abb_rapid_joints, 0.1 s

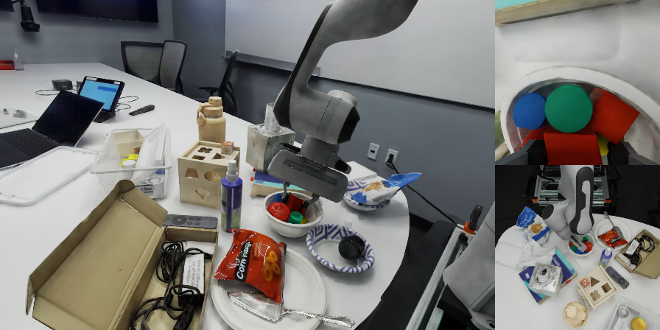R joints 18 22 -13 -145 76 148 31, 399 48 72, 2 44 -90, -79 -54 -28, 44. Camera 81 568 459, 62 -64 -44, -70 -71 6
MoveAbsJ [18.0,22.4,-13.4,-145.2,75.5,147.8,31.3], vmax, fine, tool0;
g_MoveTo 44.3;

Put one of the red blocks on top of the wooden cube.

g_MoveTo 38.6;
